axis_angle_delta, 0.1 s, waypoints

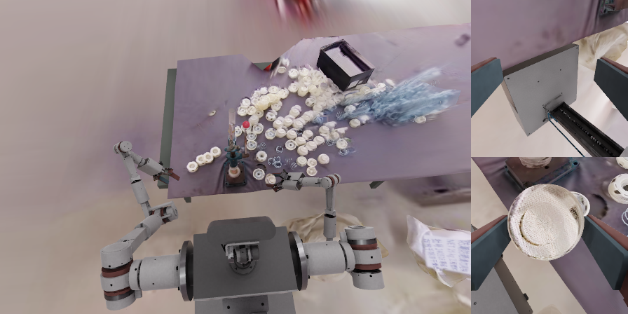R 433 -190 108, 41 60 -69, 80 -59 -5, 62. L 468 313 118, -19 -59 -78, -10 -78 62, 78. Camera -90 12 1296, 50 -2 -87, -8 -100 -2

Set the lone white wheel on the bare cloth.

right position: -3.2 11.2 2.0; rotation: 0.82 -0.54 0.20 21.3; gripper: 2.1
left position: 0.3 -5.4 2.6; rotation: -0.95 0.24 -0.18 23.3
